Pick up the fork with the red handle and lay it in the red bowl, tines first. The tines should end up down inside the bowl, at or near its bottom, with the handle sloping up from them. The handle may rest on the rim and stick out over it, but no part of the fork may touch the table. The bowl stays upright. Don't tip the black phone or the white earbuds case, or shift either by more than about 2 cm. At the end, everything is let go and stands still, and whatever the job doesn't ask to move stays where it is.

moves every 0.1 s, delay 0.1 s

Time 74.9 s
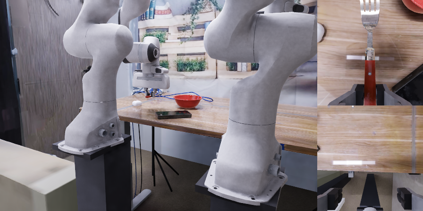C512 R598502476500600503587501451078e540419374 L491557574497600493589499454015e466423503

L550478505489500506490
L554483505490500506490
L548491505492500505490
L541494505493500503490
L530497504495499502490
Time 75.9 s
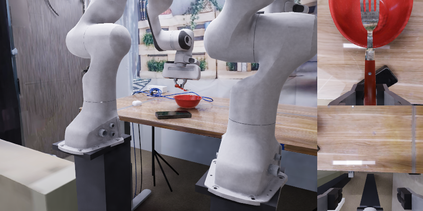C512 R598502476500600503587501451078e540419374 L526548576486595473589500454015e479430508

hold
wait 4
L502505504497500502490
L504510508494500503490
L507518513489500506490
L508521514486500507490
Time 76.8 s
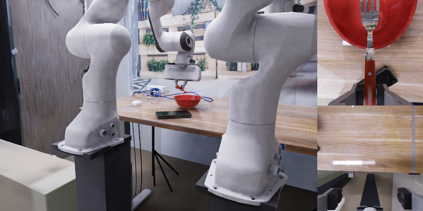C512 R598502476500600503587501451078e540419374 L527550578483593467589500454015e481434512

L507519512488500506490
L506516510491500504490
L502511505496500502490
L502508503
L501505502
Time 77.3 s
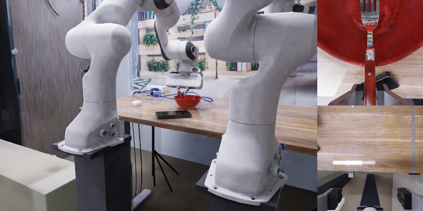C512 R598502476500600503587501451078e540419374 L529559582476585452589499454015e487448523

L501504500
L500503501
L500502501
hold
hold
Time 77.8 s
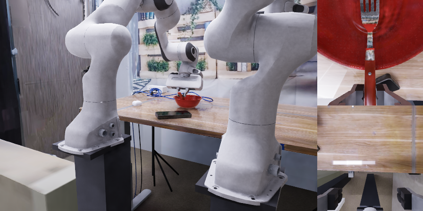C512 R598502476500600503587501451078e540419374 L529560583476585452589499454015e488449523

hold
hold
L500501500500500501516
L500500500500500501516
L500500500500500500516
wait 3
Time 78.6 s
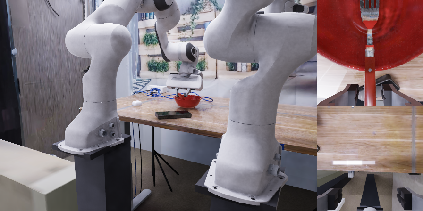C512 R598502476500600503587501451078e540419374 L529561583476585453589500455032e488449523

hold
L502493502500500500505
L503487505500500500505
L504475508504500498511
L504470508509500496508
L501466504516500493511
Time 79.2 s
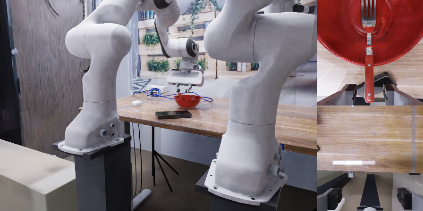C512 R598502476500600503587501451078e540419374 L531554585478587456589499455039e486446521

L500467501519500491507
L499473498517500492511
L498478498513500494507
L499487500509500496511
L499490499506500498507
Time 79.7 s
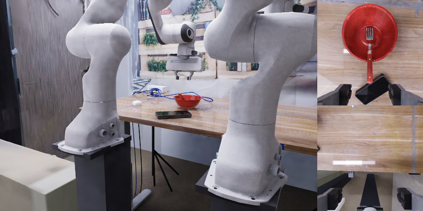C512 R598502476500600503587501451078e540419374 L531538586491598481589499455053e478430509

L498495499502500500505
hold
hold
hold
hold
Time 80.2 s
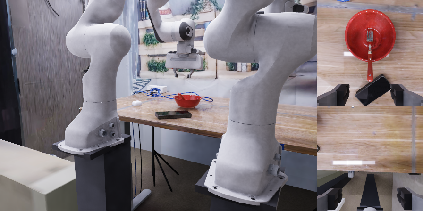C512 R598502476500600503587501451078e540419374 L531536586492598484589500455058e477428506

hold
hold
hold
hold
hold
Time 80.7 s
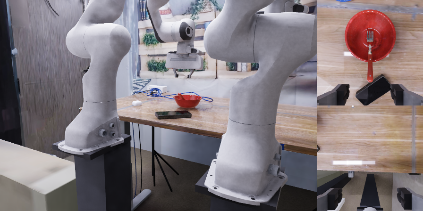C512 R598502476500600503587501451078e540419374 L531536586492598484589500455058e477428506

hold
hold
hold
hold
hold
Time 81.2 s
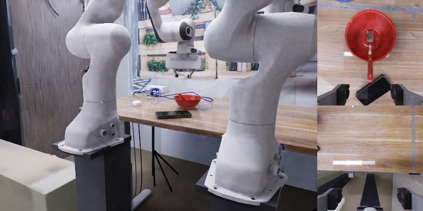C512 R598502476500600503587501451078e540419374 L531536586492598484589500455058e477428506

done
